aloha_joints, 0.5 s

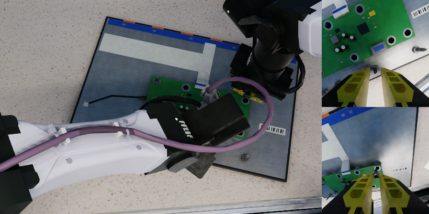R joints 26 96 64 -57 -1 60, 255 -167 70, 0 2 -100, -53 -85 -2, 13. L joints -65 108 66 -29 -9 -25, 171 -57 33, 25 -24 -94, -67 -74 1, 22. Camera -19 31 711, 37 -5 -93, -8 -100 2
[-1.128, 1.888, 1.156, -0.510, -0.148, -0.432, 0.23, 0.449, 1.670, 1.122, -1.003, -0.015, 1.048, 0.14]

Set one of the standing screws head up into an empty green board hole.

[-1.128, 1.888, 1.156, -0.514, -0.148, -0.432, 0.24, 0.446, 1.713, 1.117, -1.000, -0.017, 1.046, 0.00]
